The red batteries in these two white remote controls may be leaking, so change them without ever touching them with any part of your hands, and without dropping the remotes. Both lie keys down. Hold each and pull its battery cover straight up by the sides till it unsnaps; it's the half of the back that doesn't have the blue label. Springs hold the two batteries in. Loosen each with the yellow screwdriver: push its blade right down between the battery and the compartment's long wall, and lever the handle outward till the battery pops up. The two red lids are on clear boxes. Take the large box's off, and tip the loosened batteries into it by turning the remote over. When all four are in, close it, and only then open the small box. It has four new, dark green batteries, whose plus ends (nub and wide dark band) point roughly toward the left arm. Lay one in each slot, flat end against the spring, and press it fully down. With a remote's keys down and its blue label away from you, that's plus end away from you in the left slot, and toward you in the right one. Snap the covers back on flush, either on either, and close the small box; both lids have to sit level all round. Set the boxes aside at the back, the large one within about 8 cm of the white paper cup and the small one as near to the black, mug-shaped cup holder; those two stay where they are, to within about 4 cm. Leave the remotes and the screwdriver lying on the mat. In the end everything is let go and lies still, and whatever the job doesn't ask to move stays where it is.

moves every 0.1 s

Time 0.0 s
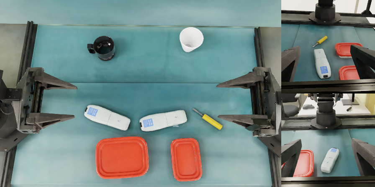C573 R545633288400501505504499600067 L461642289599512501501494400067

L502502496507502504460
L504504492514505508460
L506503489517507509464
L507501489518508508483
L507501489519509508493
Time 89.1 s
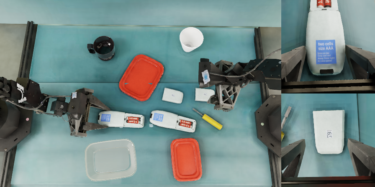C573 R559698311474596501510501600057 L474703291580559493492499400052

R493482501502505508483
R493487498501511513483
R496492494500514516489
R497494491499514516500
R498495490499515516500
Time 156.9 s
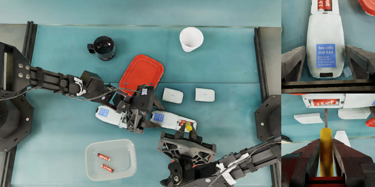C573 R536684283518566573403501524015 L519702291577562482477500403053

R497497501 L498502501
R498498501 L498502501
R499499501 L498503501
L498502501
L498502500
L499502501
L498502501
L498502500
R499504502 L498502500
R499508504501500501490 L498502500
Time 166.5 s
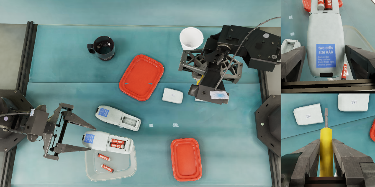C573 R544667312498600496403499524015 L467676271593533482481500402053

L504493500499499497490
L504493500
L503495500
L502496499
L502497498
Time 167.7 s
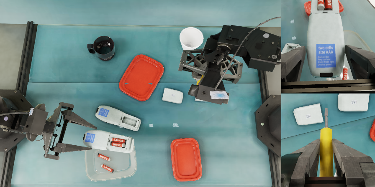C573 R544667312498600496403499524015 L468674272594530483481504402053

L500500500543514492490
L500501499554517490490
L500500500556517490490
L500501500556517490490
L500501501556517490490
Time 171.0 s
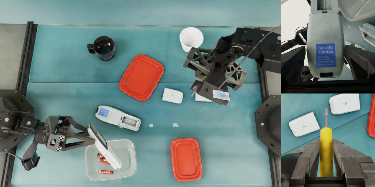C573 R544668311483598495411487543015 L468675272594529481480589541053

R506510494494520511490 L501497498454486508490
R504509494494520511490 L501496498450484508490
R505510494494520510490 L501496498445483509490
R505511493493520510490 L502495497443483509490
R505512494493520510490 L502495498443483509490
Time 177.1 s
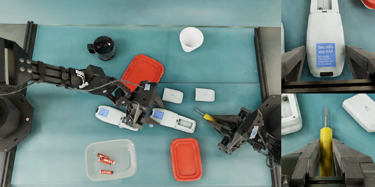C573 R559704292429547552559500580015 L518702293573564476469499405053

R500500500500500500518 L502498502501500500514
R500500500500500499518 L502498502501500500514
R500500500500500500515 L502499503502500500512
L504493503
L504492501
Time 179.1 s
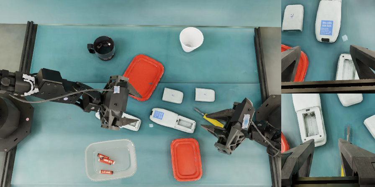C573 R551693287430563534548507587032 L498683295573568500486516402066

R470490482497485496500 L455499496507493508500
R471490483498485497500 L455500496506494509500
R472490483500485498500 L454501496503494510500
R472489484501485498500 L454501496500492511500
R473489485501485498500 L455502496500493511500
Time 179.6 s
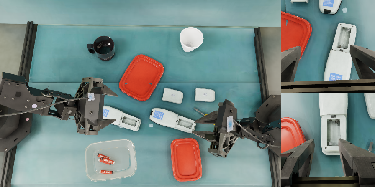C573 R542692282430569518529504596032 L481677294567573513494523403066

R473489486501485498500 L455501495499495511500
R474490487502485498500 L455501495497495512500
R475490487502485498500 L456502496497495512500
R475490488502485498500 L455503495494496512500
R475490488502485498500 L455503495493497512500
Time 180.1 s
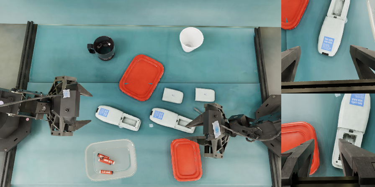C573 R536691278432573505506499600032 L463671292557581513498518402066

R475489488502485499500 L457502496492496511500
R476489488502485500500 L457502497490495511500
R476489489501485500500 L457502497488495510500
R477489490501486500500 L459503498488495510500
R474488490502483501500 L474507498492497508500
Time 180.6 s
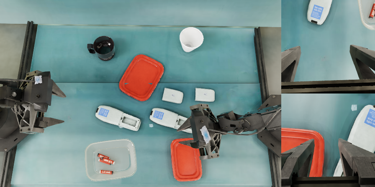C573 R530690275435576493484495599032 L446666291550586503502502400066

R479488491503488500500 L488511499496499506500
R480488490503488500500 L495513499499500506500
R482488493505490499500 L497513501500500506500
R478488492507485499500 L497513501500500505500
R475488492509479499500 L498513501500500505500
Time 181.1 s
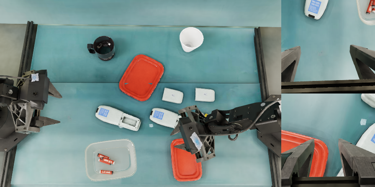C573 R525690271441579486466491593032 L444666291549587501503500400066

R473488491508478499500 L498510501501500504500
R473487490506479499500 L499506501
R473486490506479500500 L500504500
R474486490506478500500 L500502500
R475487491506479500500
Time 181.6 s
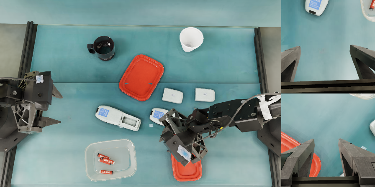C573 R518689267452584476436485575032 L444668291546589502503501400066

R474486490505479501500
R475486491506479501500
R474485491506479501500
R475485491506478501500
R475485491506478501500
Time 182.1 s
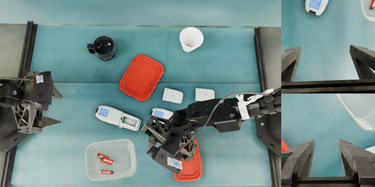C573 R511688264464588471415481549032 L444668291546589502503501400066

R476485491506479502500
R476485490506479502500
R476484490507478502500
R477484488507478502500
R478484487507478502500
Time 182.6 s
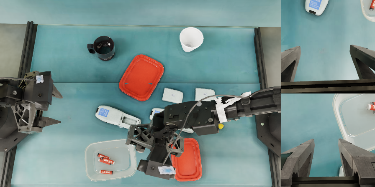C573 R504687262475592471404480518032 L444669291546589502503501400066

R478483486507478502500
R482484489504485502500
R484484490504487503500
R484483491503487503500
R484483490503487503500
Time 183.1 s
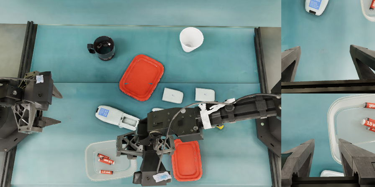C573 R499687259483595473402481495032 L444669291546589502503501400066

R486483491502489503500
R489487493501493503500
R491490494500497504500
R492493494500498504500
R493491495499498504500
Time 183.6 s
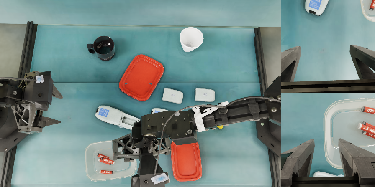C573 R497688259484595475403481488032 L444669291546589502503501400066

R495490494499498503500
R496489494499498502500
R496489495
R496488494499498503500
R495487495499499503500
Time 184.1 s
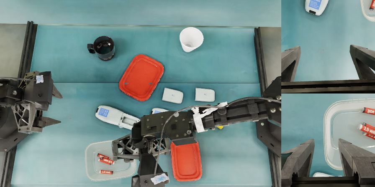C573 R497688258485595474403481488032 L444669291546589502503501400066

R495488495499499503500
R495489496
R496490498
R498492499
R499493500
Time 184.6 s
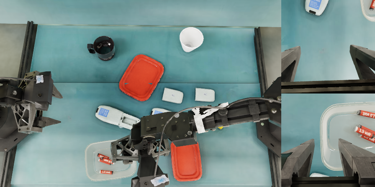C573 R496686257483595474403479487032 L444669291546589502503501400066

R499496500
R499498500
hold
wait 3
R502505504505501501500
R504509507510502501500
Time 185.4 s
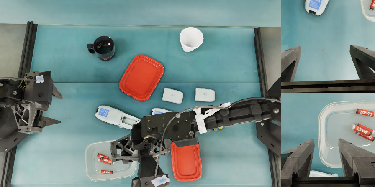C573 R495685258481595477403478487032 L444669291546589502503501400066

R506513508513503501500
R509518509514503500500
R506518507509502500500
R503518503505501500500
R503515503
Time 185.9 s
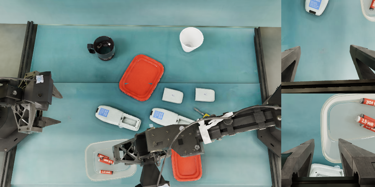C573 R496689260477597490404476487032 L444669291546589502503501400066

R503517502
R504519501501500497500
R505519502501500496500
R504521501501500496500
R504522501501501496500
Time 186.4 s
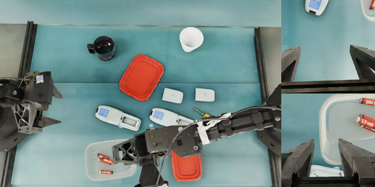C573 R495691260477597490404476487032 L444669291546589502503501400066

R504520500501500497500
R504519501501500497500
R503519501501500497500
R504521501501500496500
R504519500501500496500
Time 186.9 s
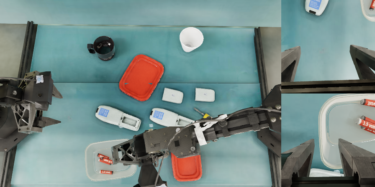C573 R495693260477597490404476487032 L444669291546589502503501400066

R504516500501500497500
R503513500
R503512501500500497468
R504513501501500497468
R503512502501501498481
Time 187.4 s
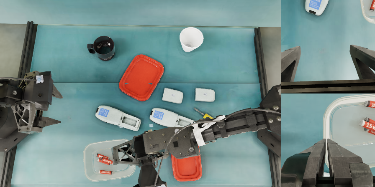C573 R495694259478597490404477487001 L444669291546589502503501400066

R503509502
R504510501
R504510502
R503508502
R504508501
R503508501
R504508501
R504508501
R503508501
R503508502
R504508501
R504508501
R503508502
R504509502
R503508502
R503508502
R504509502
R504508501
R503508501
R504509502
R504508501
R503508502
R504509501
R504508502
R503508502
R503508502500500498530
R503508501500500498530
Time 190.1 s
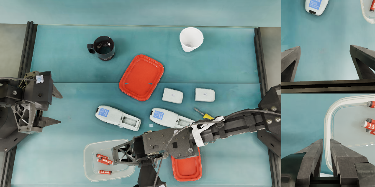C573 R495696259479597491403478487017 L444669291546589502503501400066

R503505501500500498522
R501499501500500500505
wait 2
R500498501
hold
R499498501
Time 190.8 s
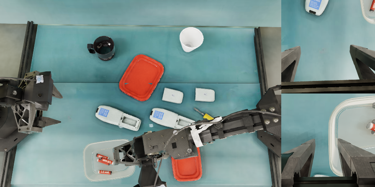C573 R496698259480598491403479487030 L444669291546589502503501400066

R499497500
R500498500
R499497500500500500470
R499497500500500500470
R499498500500500500483
R498497500
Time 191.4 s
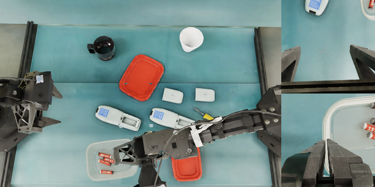C573 R496698260480598491403479487001 L444669291546589502503501400066

R499498500
R499498500
R499498500
R498498500
R499498500
R499498500
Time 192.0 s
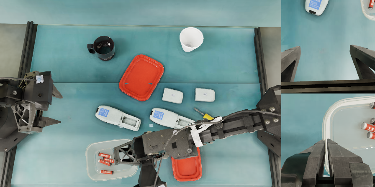C573 R496697260480598491403479487001 L444669291546589502503501400066

hold
R499498500
R499498500
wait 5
R499492500
R499483500
R503465502499505504500
R506451506498511508500
R518452515497517508500
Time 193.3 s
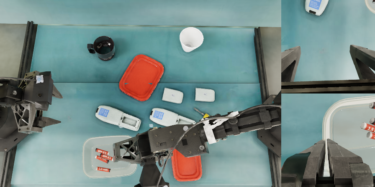C573 R497683261473596492404473495001 L444669291546589502503501400066

R529463523498519505500
R535482528499519501500
R536497530499518498500
R531505525499515497500
R530508525499515497500
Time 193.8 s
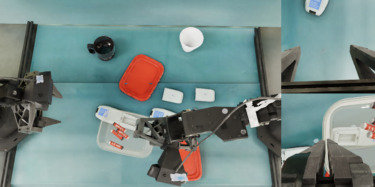C573 R510674272469595497407470521001 L444669291546589502503501400066

R533509526499516497500
R529509523499514497500
R529509524499515497500
R532510525499516497500
R528510521500514497500
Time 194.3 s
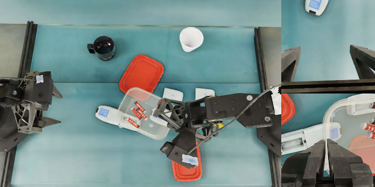C573 R522673282469595503414471543001 L444669291546589502503501400066

R528510522500515498500
R532511524499517498500
R527511521499514498500
R527511523499515499500
R531511524499517499500
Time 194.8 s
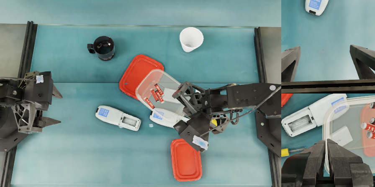C573 R533673291469595508427470562001 L444669291546589502503501400066

R525512519499513498500
R526512521499515498500
R530512522499518499500
R524512517499513499500
R524512518499514499500
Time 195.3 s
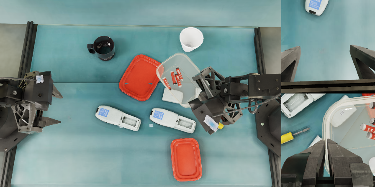C573 R544672300468594514444469577001 L444669291546589502503501400066

R528513521499517499500
R533513525499521500500
R534513526499522501500
R533513525498521501500
R532513523498521501500
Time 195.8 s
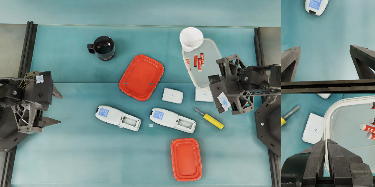C573 R556672310467591523473467591001 L444669291546589502503501400066

R531513523498521501500
R530513522499521501500
R530514522499521500500
R529514521498522500500
R528520520497521498500
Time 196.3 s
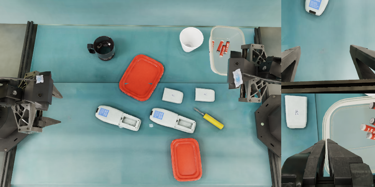C573 R568673320469589533506467594001 L444669291546589502503501400066

R528525520496521496500
R523535516493519491500
R520543512490518487500
R510543508488513482500
R503537507488509480500
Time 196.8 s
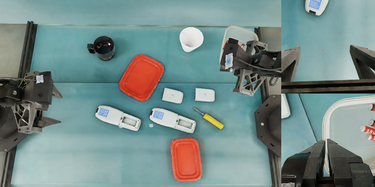C573 R575683326489595530528474593001 L444669291546589502503501400066

R489529509491504485499
R482524510494502491500
R481520509497501494500
R484517507498500495500
R488515504498499496500
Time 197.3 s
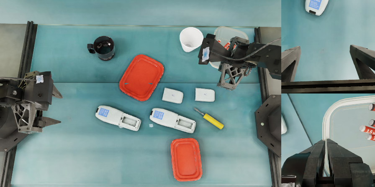C573 R568689331498597525529477593001 L444669291546589502503501400066

R494517501498499497500
R498518499498499497500
R500516499498499497500
R503517498498500496500
R503518498498500496500
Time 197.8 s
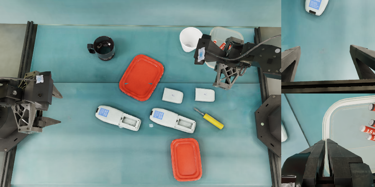C573 R566691331497597525529477593001 L444669291546589502503501400066

R504520498498500496500
R504519497498500496500
R506519496498500496500
R507519495498500496500
R507517495498499496500
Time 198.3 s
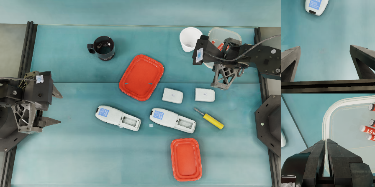C573 R565693332496597525529477593001 L444669291546589502503501400066

R507516494498499495500
R508515494497500495500
R508514494497500495500
R508514494497500495500
R507514495497500495500
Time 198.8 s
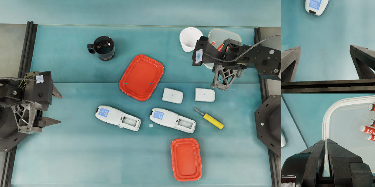C573 R566695332498597525529477593001 L444669291546589502503501400066

R505510496498499497500
R504506497
R502504497
R501502499
hold
